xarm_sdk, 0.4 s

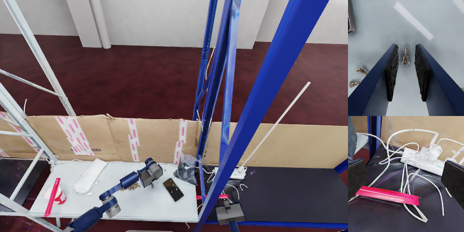R 388 -400 127, 93 -1 -37, 10 -96 27, 86. L 486 70 33, -4 -2 -100, -64 77 0, 18. Camera -43 -56 1281, 70 -1 -71, 1 -100 2
right.set_servo_cartesian([388.4, -400.0, 127.3, 143.8, -62.5, 39.0])
right.set_gripper_position(850)
left.set_servo_cartesian([485.6, 69.9, 33.2, 179.7, -2.5, -140.5])
left.set_gripper_position(182)

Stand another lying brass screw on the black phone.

right.set_servo_cartesian([388.4, -400.0, 127.4, 143.7, -62.4, 39.0])
left.set_servo_cartesian([484.8, 69.7, 22.4, 179.3, -2.8, -140.3])
left.set_gripper_position(174)
